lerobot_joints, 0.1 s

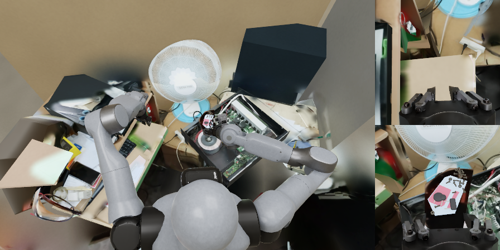R joints 6 36 -52 114 114 -29 51, 542 -129 146, 60 17 -78, 24 -97 -3, 70. L joints 128 76 -43 -66 -137 38 13, 628 227 92, 15 -6 -99, -41 -91 -1, 26. Camera -103 39 1257, 52 -4 -85, -8 -100 -1
{"right_j1.pos": 6.0, "right_j2.pos": 36.4, "right_j3.pos": -52.3, "right_j4.pos": 114.1, "right_j5.pos": 114.0, "right_j6.pos": -28.8, "right_j7.pos": 50.6, "right_grip.pos": 78, "left_j1.pos": 128.4, "left_j2.pos": 76.4, "left_j3.pos": -42.9, "left_j4.pos": -66.3, "left_j5.pos": -137.1, "left_j6.pos": 37.7, "left_j7.pos": 13.1, "left_grip.pos": 29}

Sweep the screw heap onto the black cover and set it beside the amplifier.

{"right_j1.pos": 5.8, "right_j2.pos": 29.3, "right_j3.pos": -51.8, "right_j4.pos": 113.4, "right_j5.pos": 112.5, "right_j6.pos": -29.8, "right_j7.pos": 45.1, "right_grip.pos": 61, "left_j1.pos": 128.3, "left_j2.pos": 76.6, "left_j3.pos": -42.5, "left_j4.pos": -66.4, "left_j5.pos": -137.5, "left_j6.pos": 37.3, "left_j7.pos": 13.3, "left_grip.pos": 28}
